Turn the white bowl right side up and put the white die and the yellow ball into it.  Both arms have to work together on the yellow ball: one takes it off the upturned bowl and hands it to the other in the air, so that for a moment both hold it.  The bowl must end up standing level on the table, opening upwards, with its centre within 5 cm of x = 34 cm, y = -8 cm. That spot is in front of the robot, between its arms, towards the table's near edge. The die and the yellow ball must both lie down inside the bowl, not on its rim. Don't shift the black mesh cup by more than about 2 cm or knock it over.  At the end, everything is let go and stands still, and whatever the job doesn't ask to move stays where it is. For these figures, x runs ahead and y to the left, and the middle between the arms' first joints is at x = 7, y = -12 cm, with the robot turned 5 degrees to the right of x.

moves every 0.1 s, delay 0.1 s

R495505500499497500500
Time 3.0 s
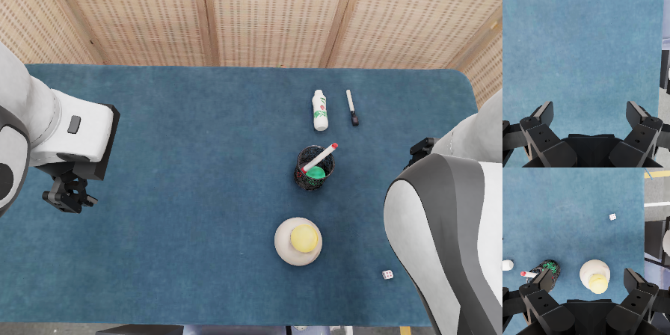C569 R563630285502600501490501401085e550547166 L438629297501600503490503401085e426547177

R490510500499493500500
R478522500497486501500
R470529501497481501500
R464534501496479501500
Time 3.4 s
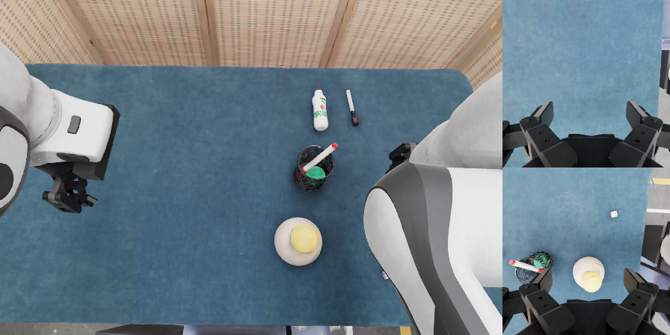C569 R557635284502600498506498400085e552545169 L438629297501600503490503401085e426547177

R463533501496477501500
R463533501496477502500
R464534502496478502500
R466535501496478501500
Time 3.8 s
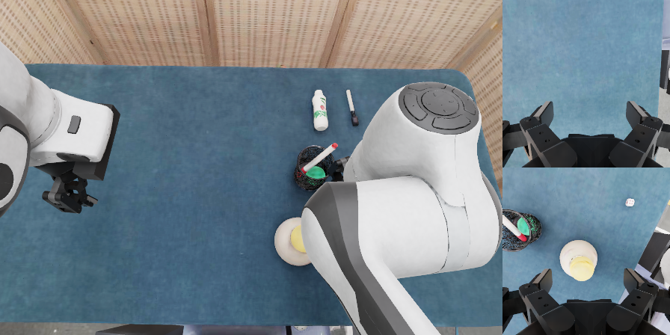C569 R541650284502600493540492408085e555542179 L438629297501600503490503401085e426547177

R468535500496478501500
R477531500497483501500
R485527500497487501500
R494517500498491501500
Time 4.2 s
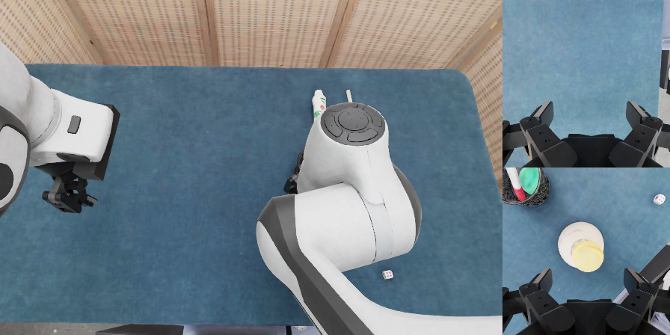C569 R529664284504599487564488424085e554539193 L438629297501600503490503401085e426547177

R497511500499494500500
R499504500500497500500
hold
hold
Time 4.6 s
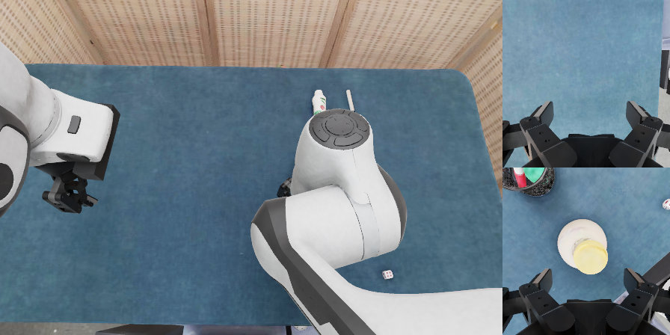C569 R528668283504599486570487430085e553538198 L438629297501600503490503401085e426547177

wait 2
R501508499
R502515498
R504529495
R505536494
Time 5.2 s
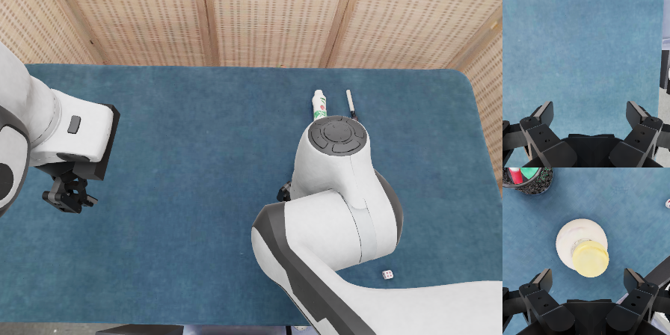C569 R528672283504599486570487430085e552538201 L438629297501600503490503401085e426547177

R504534495
R502527498
R501515500
R501510499
